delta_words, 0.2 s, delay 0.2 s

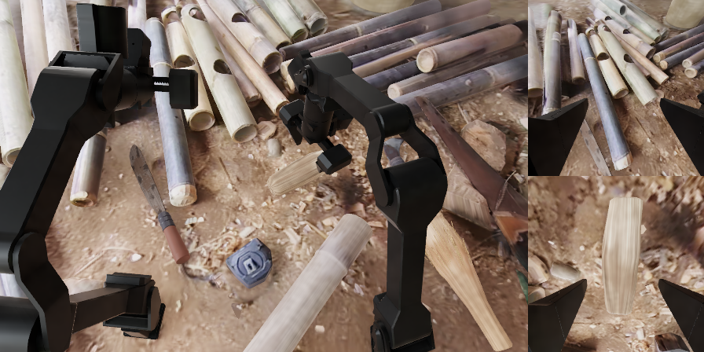R 101 642 475, -1 100 2, 51 2 -86, 86. L -196 440 481, 8 64 76, 100 -2 -9, 86. Camera 726, 0 84 55, 100 0 0

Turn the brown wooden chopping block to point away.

R down 12 cw 1 close 1 L open 1
